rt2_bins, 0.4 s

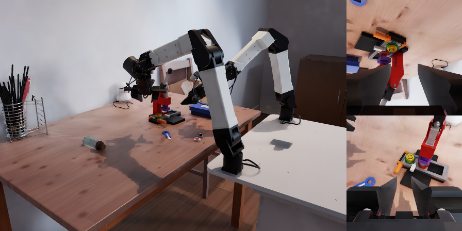R 371 27 114, 77 27 -58, 34 -94 1, 26. L 455 188 145, 39 -54 -74, 84 53 5, 38. Camera -343 1109 502, 55 -77 -33, -81 -58 1

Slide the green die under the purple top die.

0 155 132 102 127 131 72 181 128 128 128 128 128 128 143
